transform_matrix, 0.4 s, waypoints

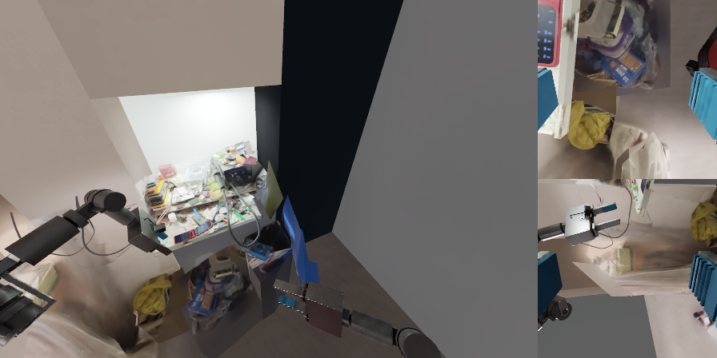R 294 -34 184, 41 89 -21, -8 -19 -98, 74. L 493 413 126, 17 -25 -95, -83 -56 0, 74. Base. Camera 56 1 757, 81 0 -58, 0 -100 0
right matrix: 0.909 -0.083 0.408 0.294 -0.416 -0.192 0.889 -0.034 0.004 -0.978 -0.209 0.184; gripper: 0.074
left matrix: 0.532 -0.829 0.171 0.493 -0.790 -0.559 -0.253 0.413 0.306 -0.001 -0.952 0.126; gripper: 0.074
base: 0.000 0.000 0.000

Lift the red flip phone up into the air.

right matrix: 0.909 -0.083 0.408 0.294 -0.416 -0.191 0.889 -0.034 0.004 -0.978 -0.209 0.184
left matrix: 0.533 -0.829 0.170 0.493 -0.790 -0.559 -0.252 0.412 0.304 0.000 -0.953 0.127
base: 0.021 -0.002 -0.021
